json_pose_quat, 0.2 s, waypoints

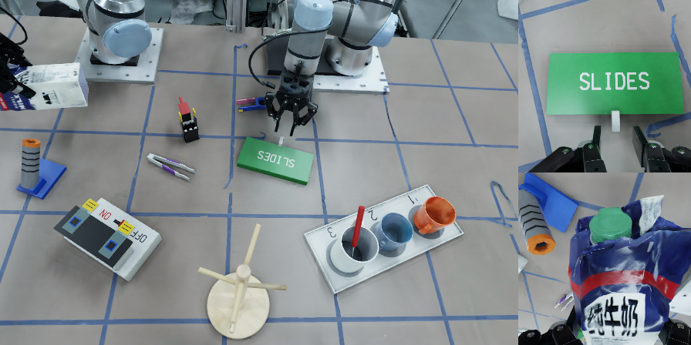R 312 -451 180, 0 53 -85, -97 -21 -13, 76. L 328 136 66, 26 -8 -96, -29 -96 0, 37. Camera 881 -1 772, -51 8 -86, 2 100 8
{"right": {"position": [0.312, -0.451, 0.180], "rotation": [0.218, -0.760, 0.589, 0.170], "gripper": 0.076}, "left": {"position": [0.328, 0.136, 0.066], "rotation": [0.019, 0.980, -0.144, 0.138], "gripper": 0.037}}

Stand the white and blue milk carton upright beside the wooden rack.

{"right": {"position": [0.318, -0.442, 0.198], "rotation": [0.221, -0.783, 0.562, 0.151], "gripper": 0.035}, "left": {"gripper": 0.036}}
